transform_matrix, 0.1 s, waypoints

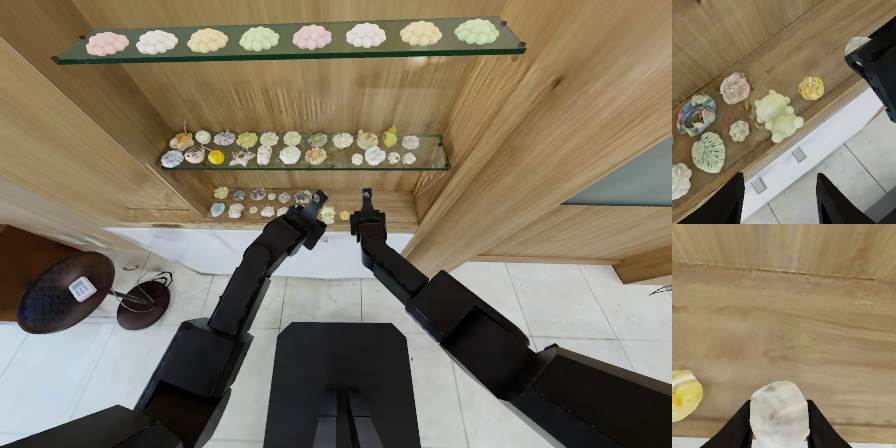R 586 -68 111, 74 -4 -67, 3 -100 9, 30. L 513 84 204, 65 -31 -70, -58 -79 -20, 41. Base. Camera 218 25 716, 49 1 -87, 1 -100 0
right matrix: 0.673 0.028 0.739 0.586 0.085 -0.996 -0.040 -0.068 0.734 0.090 -0.673 0.111; gripper: 0.030
left matrix: 0.489 -0.584 0.647 0.513 -0.535 -0.787 -0.306 0.084 0.689 -0.196 -0.698 0.204; gripper: 0.041
base: 0.000 0.000 0.000

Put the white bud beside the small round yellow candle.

right matrix: 0.677 0.028 0.735 0.590 0.087 -0.995 -0.042 -0.069 0.731 0.093 -0.677 0.096; gripper: 0.024
left matrix: 0.489 -0.585 0.648 0.513 -0.535 -0.787 -0.307 0.083 0.689 -0.196 -0.697 0.204; gripper: 0.043
base: 0.000 0.000 0.001
